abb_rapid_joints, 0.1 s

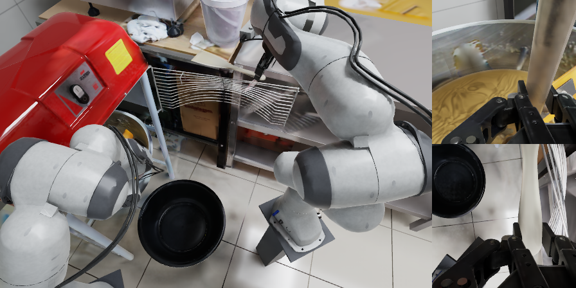R joints -36 -42 20 -137 27 101 117, 387 -398 1012, 17 18 -97, 60 -80 -4, 28. L joints -73 31 39 -141 131 132 1, 544 210 681, 94 14 -31, 13 -99 -7, 24. Camera -186 27 1598, 51 -23 -83, -41 -91 0
T_ROB_R: MoveAbsJ [-36.3,-41.9,20.0,-137.4,26.8,101.3,116.9], vmax, fine, tool0;
T_ROB_R: g_MoveTo 27.7;
T_ROB_L: MoveAbsJ [-72.8,31.3,38.8,-140.6,130.8,131.7,0.9], vmax, fine, tool0;
T_ROB_L: g_MoveTo 24.1;

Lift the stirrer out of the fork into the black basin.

T_ROB_R: MoveAbsJ [-33.6,-45.3,21.8,-139.5,28.1,101.1,116.6], vmax, fine, tool0;
T_ROB_R: g_MoveTo 0.2;
T_ROB_L: MoveAbsJ [-77.2,28.4,40.0,-143.0,125.8,126.5,6.6], vmax, fine, tool0;
T_ROB_L: g_MoveTo 0.4;
